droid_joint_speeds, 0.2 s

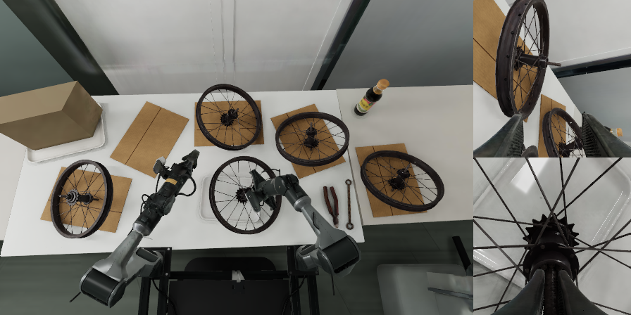R joints 27 84 -53 26 51 -110, 237 -99 147, 9 40 -91, 84 47 29, 9. L joints -27 70 -41 -11 -3 -65, 346 123 268, 84 -40 -37, 18 -44 88, 44. Camera 0 -10 1193, 34 -2 -94, -3 -100 1

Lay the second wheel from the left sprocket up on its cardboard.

[0.33, -0.40, -0.34, -0.52, -0.05, 0.72, 1.00, 0.49, 0.28, -1.15, -1.42, 1.23, 1.33, 0.56]
